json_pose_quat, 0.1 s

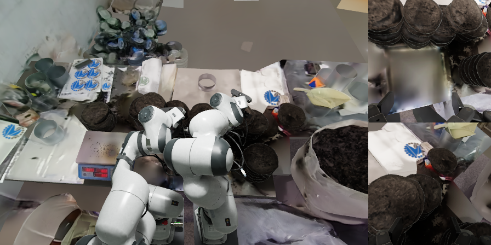R 507 -348 403, 30 -61 -74, -72 -65 24, 75. L 325 15 476, 25 -38 -89, -20 -92 34, 90. Camera -189 16 1408, 53 -1 -85, -1 -100 0
{"right": {"position": [0.507, -0.348, 0.403], "rotation": [0.246, 0.867, -0.341, 0.268], "gripper": 0.075}, "left": {"position": [0.325, 0.015, 0.476], "rotation": [0.187, 0.969, -0.077, 0.143], "gripper": 0.090}}

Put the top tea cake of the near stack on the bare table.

{"right": {"position": [0.518, -0.392, 0.392], "rotation": [0.231, 0.863, -0.377, 0.243], "gripper": 0.070}, "left": {"position": [0.322, -0.018, 0.466], "rotation": [0.143, 0.971, -0.049, 0.186]}}
